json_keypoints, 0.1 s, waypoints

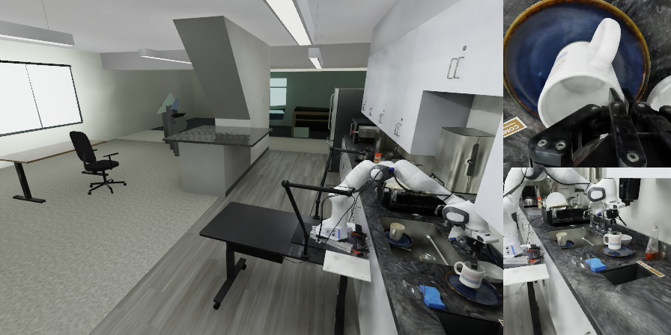R 664 -334 257, 16 -6 -99, 42 91 2, 7. Camera -16 -1718 1137, -34 88 -32, 93 36 0
{"arm": {"points": [644.3, -327.5, 374.8, 657.8, -346.5, 256.3, 669.2, -322.2, 256.7]}}

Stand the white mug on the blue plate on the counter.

{"arm": {"points": [652.5, -336.1, 352.7, 667.3, -353.4, 234.4, 675.9, -334.8, 234.6]}}
